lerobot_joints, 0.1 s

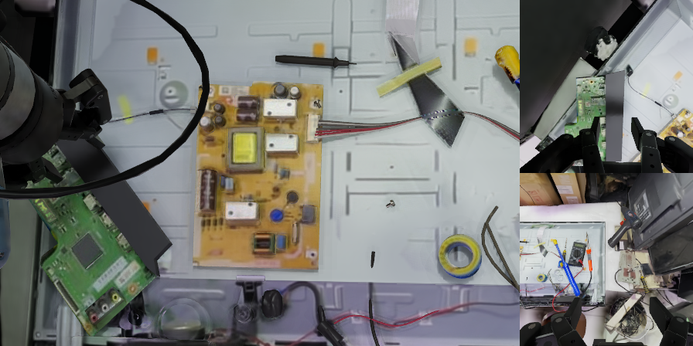R joints -72 -54 -112 -79 83 15, 371 -364 433, 45 -2 -89, 1 -100 2, 88. L joints -75 -102 -110 -59 90 -26, 531 307 131, 0 0 -100, 64 -76 0, 46. Camera 317 -42 995, 22 19 -96, 4 -98 -18
{"right_j1.pos": -72.3, "right_j2.pos": -54.4, "right_j3.pos": -112.1, "right_j4.pos": -79.1, "right_j5.pos": 82.5, "right_j6.pos": 15.0, "right_grip.pos": 100, "left_j1.pos": -75.4, "left_j2.pos": -102.1, "left_j3.pos": -110.4, "left_j4.pos": -59.2, "left_j5.pos": 90.1, "left_j6.pos": -25.6, "left_grip.pos": 52}

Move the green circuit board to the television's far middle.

{"right_j1.pos": -72.3, "right_j2.pos": -54.4, "right_j3.pos": -112.1, "right_j4.pos": -79.1, "right_j5.pos": 82.5, "right_j6.pos": 15.0, "right_grip.pos": 100, "left_j1.pos": -75.7, "left_j2.pos": -103.2, "left_j3.pos": -111.1, "left_j4.pos": -57.3, "left_j5.pos": 90.4, "left_j6.pos": -25.8, "left_grip.pos": 53}
